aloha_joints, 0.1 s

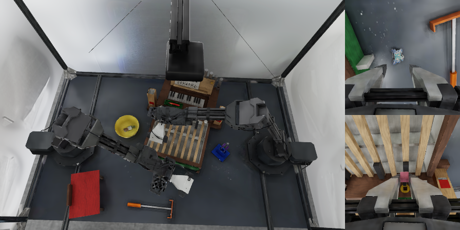R joints -8 37 -21 -22 77 -76, 140 28 98, 35 -8 -93, 24 97 0, 14. L joints -18 27 0 3 63 4, -137 36 56, 0 0 -100, -92 39 0, 44. Camera -283 6 998, 43 0 -90, 4 -100 2
[-0.312, 0.473, 0.004, 0.050, 1.099, 0.067, 0.71, -0.148, 0.648, -0.374, -0.391, 1.337, -1.329, 0.23]

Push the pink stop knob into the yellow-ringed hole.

[-0.310, 0.474, 0.007, 0.052, 1.094, 0.066, 0.72, -0.147, 0.648, -0.372, -0.391, 1.337, -1.329, 0.00]
